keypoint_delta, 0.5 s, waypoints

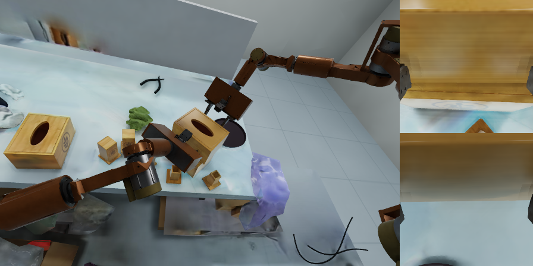R 178 497 501, -34 84 -43, -79 0 61, 70. L 86 500 378, 45 66 60, 79 1 -61, 70. Base. Head -27 53. Camera 642, 19 74 65, 97 -25 0

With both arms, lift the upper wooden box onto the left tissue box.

R440480485481500505499500511 L418478504506502482517502495 B500500499
